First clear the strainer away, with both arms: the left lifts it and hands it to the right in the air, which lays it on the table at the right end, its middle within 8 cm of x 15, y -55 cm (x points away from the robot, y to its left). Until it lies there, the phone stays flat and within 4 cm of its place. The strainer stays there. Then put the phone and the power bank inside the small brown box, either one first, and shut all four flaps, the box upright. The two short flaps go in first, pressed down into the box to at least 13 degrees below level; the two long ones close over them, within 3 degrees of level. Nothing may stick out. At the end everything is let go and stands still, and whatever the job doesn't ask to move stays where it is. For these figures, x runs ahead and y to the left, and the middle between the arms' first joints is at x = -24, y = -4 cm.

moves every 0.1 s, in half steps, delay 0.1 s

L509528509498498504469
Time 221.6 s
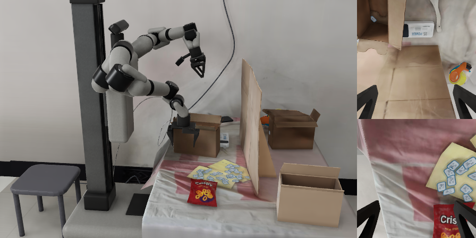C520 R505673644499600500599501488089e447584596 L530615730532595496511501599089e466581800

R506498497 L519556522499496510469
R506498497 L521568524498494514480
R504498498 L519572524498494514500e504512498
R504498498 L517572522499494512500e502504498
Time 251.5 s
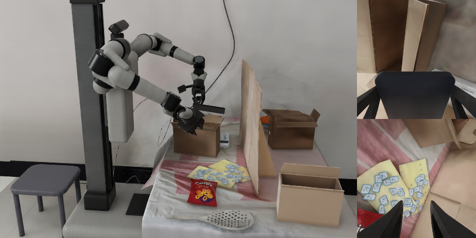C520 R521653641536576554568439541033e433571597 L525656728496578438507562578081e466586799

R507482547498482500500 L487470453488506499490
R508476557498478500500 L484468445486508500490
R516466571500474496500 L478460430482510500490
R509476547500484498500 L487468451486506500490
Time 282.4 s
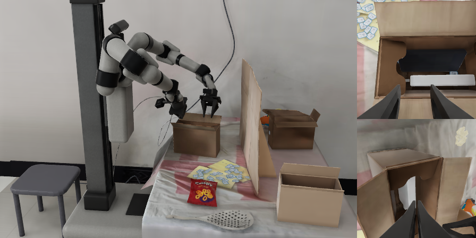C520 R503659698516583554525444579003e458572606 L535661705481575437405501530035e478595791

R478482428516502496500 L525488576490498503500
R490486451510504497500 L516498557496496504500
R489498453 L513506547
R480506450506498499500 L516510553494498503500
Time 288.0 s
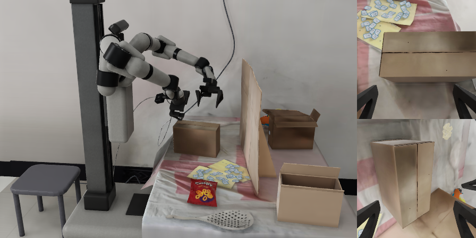C520 R505648687518577561523436573088e445566603 L535651716480571432404501529088e472589796

hold
hold
hold
hold
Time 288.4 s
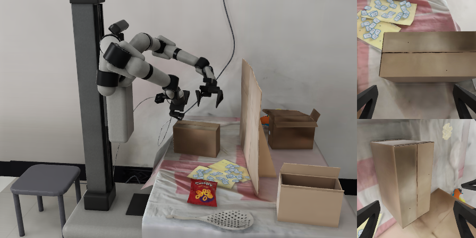C520 R505648687518577561523436573088e445566603 L535651716480571432404501529088e472589796

hold
hold
hold
hold
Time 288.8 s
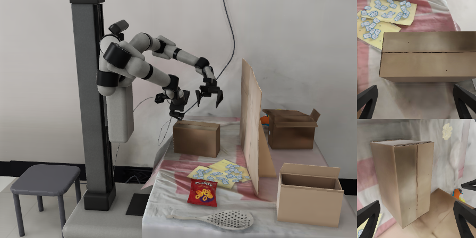C520 R505648687518577561523436573088e445566603 L535651716480571432404501529088e472589796

hold
hold
hold
hold
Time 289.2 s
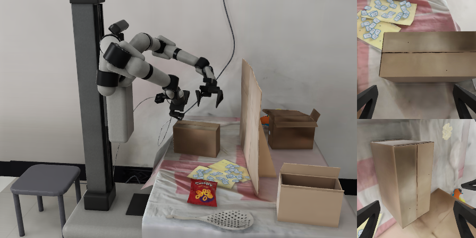C520 R505648687518577561523436573088e445566603 L535651716480571432404501529088e472589796

done
